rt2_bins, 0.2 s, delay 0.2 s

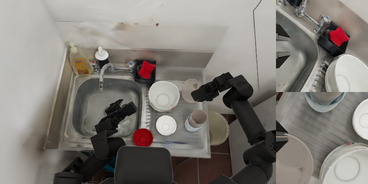R 499 -292 220, -2 23 -97, 86 50 11, 3. L 429 108 261, 73 -21 -65, -62 -61 -50, 20. Camera 43 15 1332, 39 2 -92, 6 -100 1

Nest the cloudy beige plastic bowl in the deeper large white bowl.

0 127 134 159 128 127 134 255 128 128 128 128 128 128 203
